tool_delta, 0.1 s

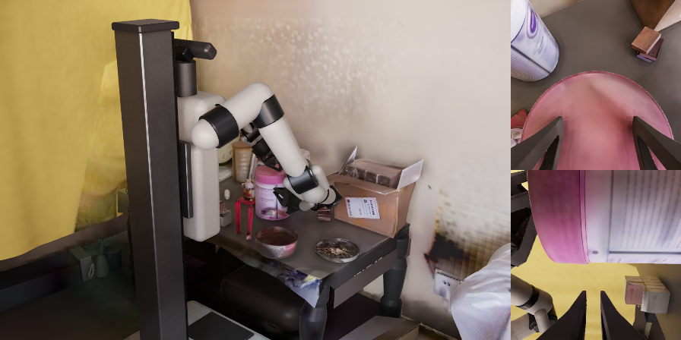R 76 769 1889, -71 -6 71, -4 100 5, 11. L 77 713 2000, 56 80 22, 36 0 -93, 58. Camera 905, 0 34 94, 100 0 0

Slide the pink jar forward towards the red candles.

R500500500500500500501 L475498489501498500499
